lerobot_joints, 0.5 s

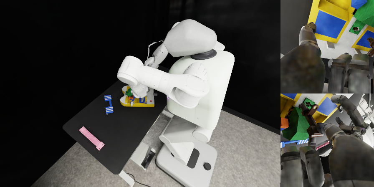R joints 113 -27 -58 89 -65 -24 13, 417 -47 141, -20 36 -91, -86 -50 -1, 11, tips -40 -86 193, -40 -104 194, -24 -79 96, -4 -83 91, 16 -88 80. L joints 113 -13 -64 100 -127 -20 -16, 356 17 89, 34 -2 -94, 16 -98 8, 92, tips -57 44 199, -59 153 198, -25 76 100, -5 79 94, 14 83 85. Camera -22 656 935, 36 -57 -74, -84 -54 0
{"right_j1.pos": 113.4, "right_j2.pos": -27.2, "right_j3.pos": -58.4, "right_j4.pos": 89.5, "right_j5.pos": -64.9, "right_j6.pos": -24.4, "right_j7.pos": 12.9, "right_grip.pos": 11, "right_thumb_x.pos": -40.4, "right_thumb_y.pos": -86.1, "right_thumb_z.pos": 192.8, "right_index_x.pos": -40.4, "right_index_y.pos": -104.1, "right_index_z.pos": 194.0, "right_middle_x.pos": -23.9, "right_middle_y.pos": -78.6, "right_middle_z.pos": 96.1, "right_ring_x.pos": -4.4, "right_ring_y.pos": -82.7, "right_ring_z.pos": 90.5, "right_little_x.pos": 16.4, "right_little_y.pos": -88.1, "right_little_z.pos": 79.7, "left_j1.pos": 113.5, "left_j2.pos": -13.0, "left_j3.pos": -63.7, "left_j4.pos": 100.4, "left_j5.pos": -127.2, "left_j6.pos": -19.7, "left_j7.pos": -16.3, "left_grip.pos": 97, "left_thumb_x.pos": -57.5, "left_thumb_y.pos": 44.3, "left_thumb_z.pos": 199.0, "left_index_x.pos": -58.5, "left_index_y.pos": 152.9, "left_index_z.pos": 197.8, "left_middle_x.pos": -24.9, "left_middle_y.pos": 76.5, "left_middle_z.pos": 99.5, "left_ring_x.pos": -4.7, "left_ring_y.pos": 78.7, "left_ring_z.pos": 94.2, "left_little_x.pos": 14.1, "left_little_y.pos": 82.5, "left_little_z.pos": 84.6}

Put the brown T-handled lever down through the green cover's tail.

{"right_j1.pos": 111.2, "right_j2.pos": -26.5, "right_j3.pos": -57.4, "right_j4.pos": 88.5, "right_j5.pos": -63.7, "right_j6.pos": -25.0, "right_j7.pos": 13.2, "right_grip.pos": 0, "right_thumb_x.pos": -40.4, "right_thumb_y.pos": -86.0, "right_thumb_z.pos": 192.9, "right_index_x.pos": -40.4, "right_index_y.pos": -104.0, "right_index_z.pos": 194.0, "right_middle_x.pos": -23.9, "right_middle_y.pos": -78.6, "right_middle_z.pos": 96.1, "right_ring_x.pos": -4.3, "right_ring_y.pos": -82.5, "right_ring_z.pos": 90.7, "right_little_x.pos": 16.3, "right_little_y.pos": -88.2, "right_little_z.pos": 79.6, "left_j1.pos": 113.5, "left_j2.pos": -13.0, "left_j3.pos": -63.7, "left_j4.pos": 100.4, "left_j5.pos": -127.2, "left_j6.pos": -19.7, "left_j7.pos": -16.3, "left_grip.pos": 100, "left_thumb_x.pos": -57.2, "left_thumb_y.pos": 45.1, "left_thumb_z.pos": 199.1, "left_index_x.pos": -58.4, "left_index_y.pos": 152.7, "left_index_z.pos": 197.8, "left_middle_x.pos": -24.9, "left_middle_y.pos": 76.5, "left_middle_z.pos": 99.5, "left_ring_x.pos": -4.8, "left_ring_y.pos": 78.7, "left_ring_z.pos": 94.1, "left_little_x.pos": 14.1, "left_little_y.pos": 82.5, "left_little_z.pos": 84.6}
